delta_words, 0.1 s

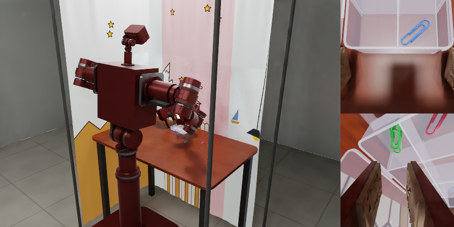R 110 818 1973, 0 84 54, -97 14 -22, 16. L 13 840 2050, 39 85 -36, -71 3 -71, 64. Camera 861, 0 34 94, 100 0 0

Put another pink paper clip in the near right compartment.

R right 0 open 5 L right 0 close 13
